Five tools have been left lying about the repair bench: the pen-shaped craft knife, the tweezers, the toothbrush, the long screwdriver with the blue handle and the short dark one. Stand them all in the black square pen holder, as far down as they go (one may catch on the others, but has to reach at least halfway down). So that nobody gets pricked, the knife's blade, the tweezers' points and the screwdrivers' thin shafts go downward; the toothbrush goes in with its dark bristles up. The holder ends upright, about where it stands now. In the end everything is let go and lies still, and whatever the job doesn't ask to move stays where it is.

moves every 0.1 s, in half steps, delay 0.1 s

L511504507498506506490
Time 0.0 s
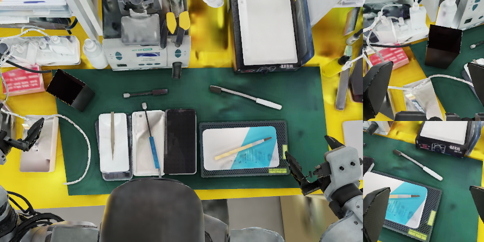C582 R570666263470559575594504535082e569662200 L430669279529559575594497466082e428667219

L523506516495514510490
L540510525493524521484
L550514530492530527488
L556520530490534529483
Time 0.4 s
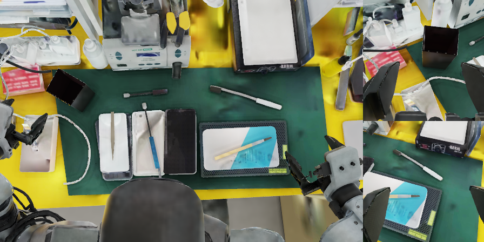C582 R570666263470559575594504535082e569662200 L434670282531564571591503458065e427666221

L558522528490536529489e484470531
L556524524492536529484e486470531
L560524520492538529489
L556522520494536529484
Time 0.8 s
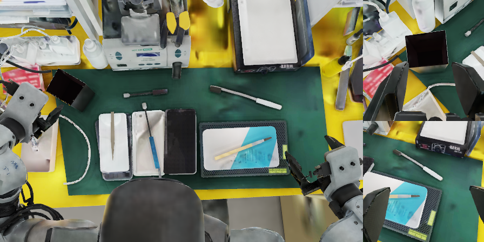C582 R570666263470559575594504535082e569662200 L443674287532573560578515439044e425661227

L553524518494536529489
L551526512494536529494
L547526511494536529500
L545528509494536529500
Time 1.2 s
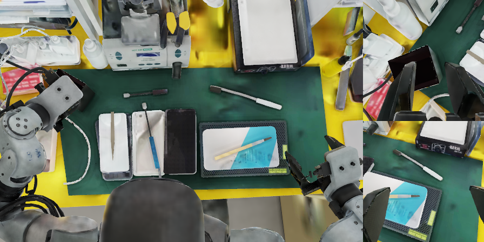C582 R570666263470559575594504535082e569662200 L453677291531580551559525423031e424657235

L541526509496536528500
L538528505496536526500
L534528506496536528500
L529528506498536528500
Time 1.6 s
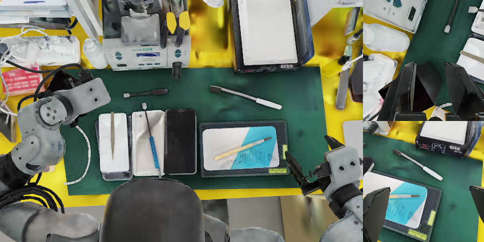C582 R570666263470559575594504535082e569662200 L461682291529587540535530411031e425653241

L527526506500538528500
L522526504498538526500
L523524506500538524500
L522524504500540522500
